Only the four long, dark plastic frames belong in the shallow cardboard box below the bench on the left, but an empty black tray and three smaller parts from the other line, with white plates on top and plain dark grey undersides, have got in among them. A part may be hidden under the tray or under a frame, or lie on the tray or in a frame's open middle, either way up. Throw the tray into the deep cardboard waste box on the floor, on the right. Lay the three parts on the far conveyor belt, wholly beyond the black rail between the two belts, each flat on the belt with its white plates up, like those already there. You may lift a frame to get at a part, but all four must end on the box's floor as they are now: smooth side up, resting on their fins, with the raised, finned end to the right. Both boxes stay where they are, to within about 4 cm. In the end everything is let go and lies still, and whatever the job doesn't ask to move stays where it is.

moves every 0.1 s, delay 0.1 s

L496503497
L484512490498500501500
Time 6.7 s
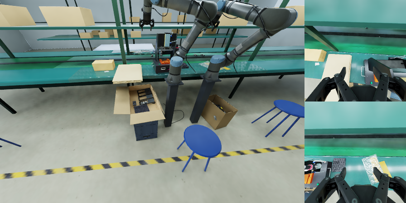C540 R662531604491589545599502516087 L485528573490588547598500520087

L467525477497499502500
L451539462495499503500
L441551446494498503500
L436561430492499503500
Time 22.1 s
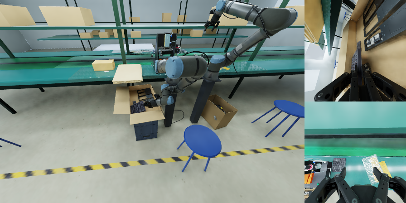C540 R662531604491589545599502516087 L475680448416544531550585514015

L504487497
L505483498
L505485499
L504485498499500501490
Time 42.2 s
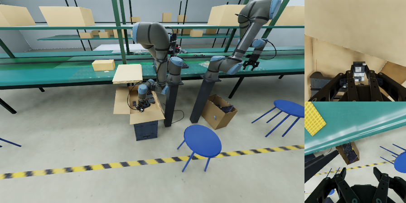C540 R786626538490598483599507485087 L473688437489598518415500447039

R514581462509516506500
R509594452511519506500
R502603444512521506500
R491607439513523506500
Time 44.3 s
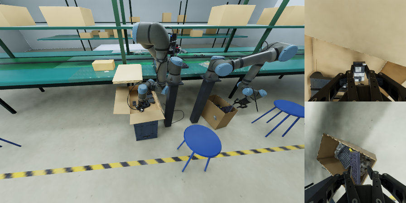C540 R767721491482591538565540435051 L473688437489598518415500447039

R496510505
R497510505
R497511507501499501500
R497510506
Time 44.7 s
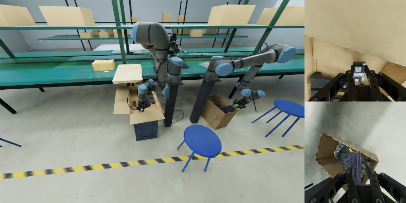C540 R766724493482591538565540435044 L473688437489598518415500447039

R497510505
R496511504
R496513505
R497511505
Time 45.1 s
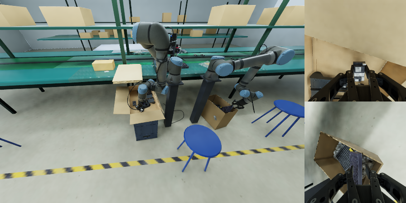C540 R765728494481590539565541436044 L473688437489598518415500447039

R497511505
R498507503500500500460
R499503500500500500460
R501499499500500500460
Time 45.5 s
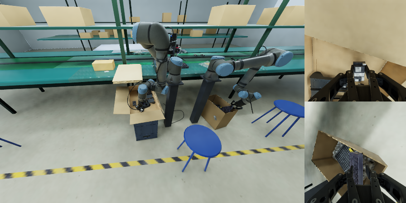C540 R764732496481590539565541436035 L473688437489598518415500447039

R501499500500500500473
R501499500500500500485
R501499500500500500485
R500493500501502501485
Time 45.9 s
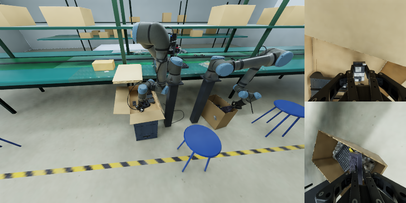C540 R764732496481590539565541436015 L473688437489598518415500447039

R498488500502504501490
R497484500503505502490
R496487500502504502490
R494490504503505503490
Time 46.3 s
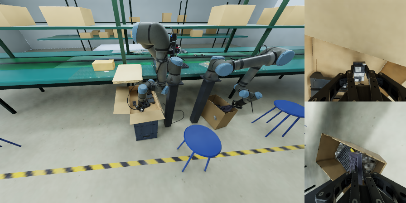C540 R763728496481589541562543434015 L473688437489598518415500447039

R490494508504507504490
R488495510506509504490
R488498511505509504490
R488501512505509505490
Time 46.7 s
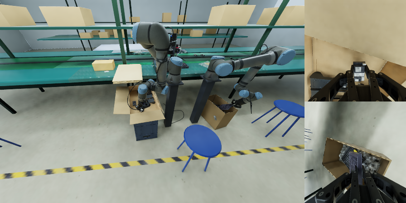C540 R760725498482586548554549432015 L473688437489598518415500447039

R488502513505508505490
R489502512505508504490
R492502508504506503490
R493503507503505503490
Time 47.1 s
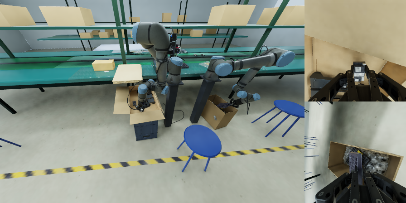C540 R757725503483582555544556430015 L473688437489598518415500447039

R493503508503505503490
R493503509503505503490
R495502506503504502490
R496502505503503502490
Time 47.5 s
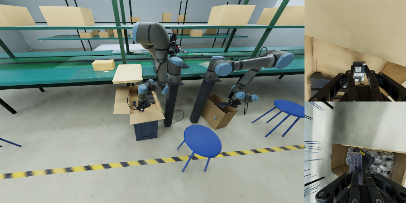C540 R755726505483579559538560430015 L473688437489598518415500447039

R496502505502504502490
R495502507502504502490
R495502506502504502490
R495502506502503502490
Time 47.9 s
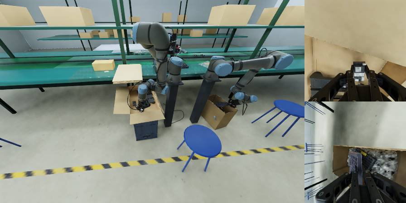C540 R754726507485577562533563430015 L473688437489598518415500447039

R496502505502503502490
R497502505502503502490
R497502505502502502490
R497502504501502501490
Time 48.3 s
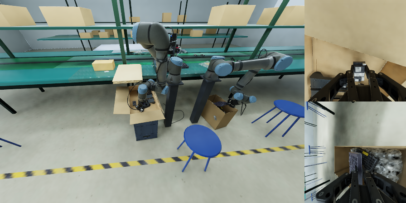C540 R753727509485575564529565430015 L473688437489598518415500447039

R497502503501502501490
R497502503
R497501503502502501490
R497501503
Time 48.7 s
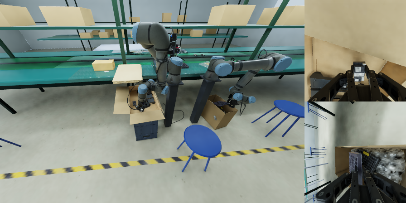C540 R753727510486574566527566430015 L473688437489598518415500447039

R498501503501502501490
R498502502501502502490
R497502503
R497502503501502501490
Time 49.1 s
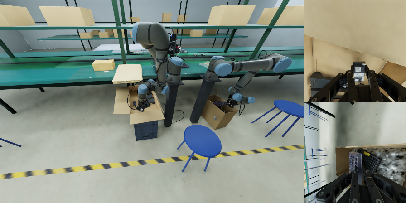C540 R752727511487573567525568431015 L473688437489598518415500447039

R497502503
R497501503501502501490
R497501503
R498501502501501501490
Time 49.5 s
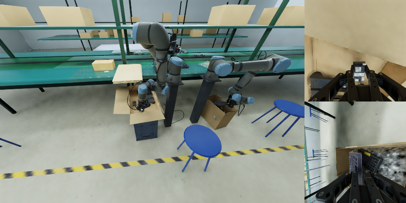C540 R752728512488572568523569431015 L473688437489598518415500447039

R498501501501501501540
R498501501501500501540
R498501500500500501540
R499501500500500500537
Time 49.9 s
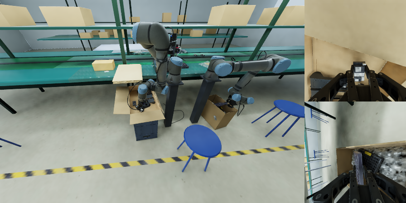C540 R752728512487572569522569431032 L473688437489598518415500447039

R500500500500500500523
R499500501500500500510
hold
hold
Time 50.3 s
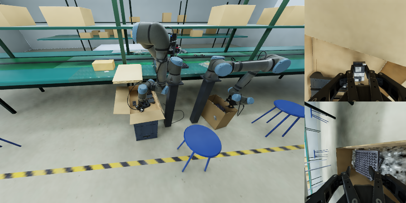C540 R751728512487572569522569431062 L473688437489598518415500447039

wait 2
R503497500
R512490501500499499500
R525479503500498497500
R538467506500497494500
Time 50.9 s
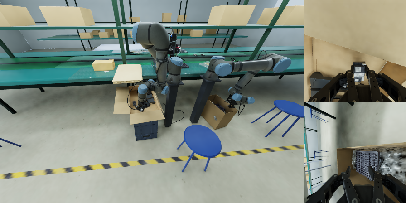C540 R753726513487572568522569431062 L473688437489598518415500447039

R549455510500496493500
R556442514500495491500
R561429518500494490500
R563417522500493489500
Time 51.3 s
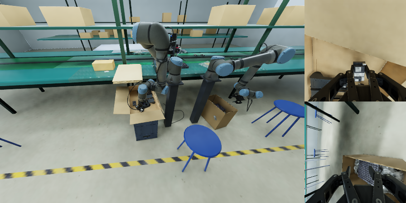C540 R771709516490573568532567433062 L473688437489598518415500447039

R561405527500492488500
R557394532500492487500
R549385537501492486500
R539377540501491486500
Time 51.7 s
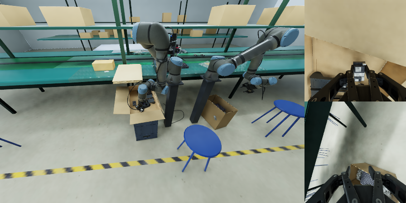C540 R793674527495574567549560437062 L473688437489598518415500447039

R528371542502491486500
R516367543502491486500
R503368543502491486500
R489369541502491485500
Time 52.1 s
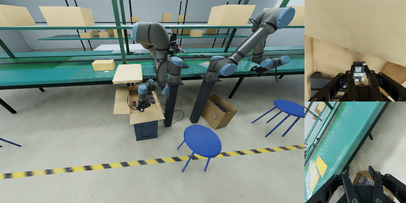C540 R802627542500573568565552445062 L473688437489598518415500447039

R477373537503491486500
R467379533503491486500
R459388529503491487500
R453397523503492487500
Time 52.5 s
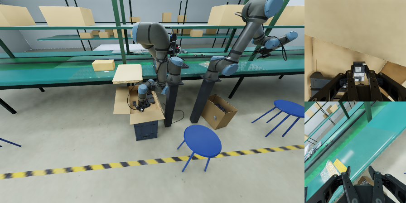C540 R793581555505570571579540455062 L473688437489598518415500447039

R449409517503493489500
R449420512503493490500
R451433509503494491500
R456444505503495492500
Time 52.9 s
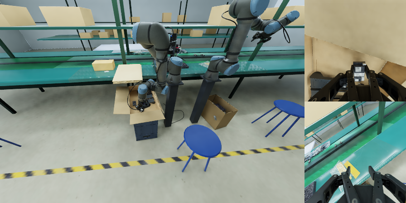C540 R775548561508567574588530464062 L473688437489598518415500447039

R463457503503496494500
R472470501502497496500
R482482501501498498500
R492492501
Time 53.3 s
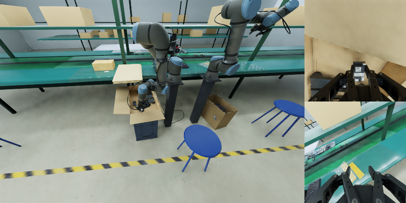C540 R762533563509564577592525469062 L473688437489598518415500447039

R498498500
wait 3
R499498502
R495497509500497499500
R489495519500494498500
